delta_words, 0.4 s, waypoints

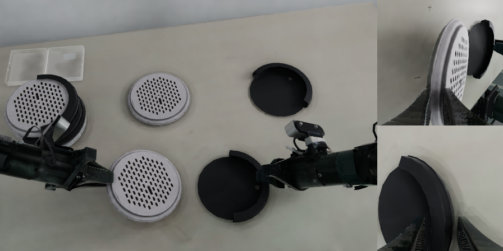R 163 678 279, -58 78 23, 81 56 16, 33. L -160 628 255, 75 65 6, 65 -76 4, 14. Camera 709, 0 86 51, 100 0 0

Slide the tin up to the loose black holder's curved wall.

R left 2 up 2 near 3 cw 4 open 1 L right 78 down 4 away 22 cw 5 close 14
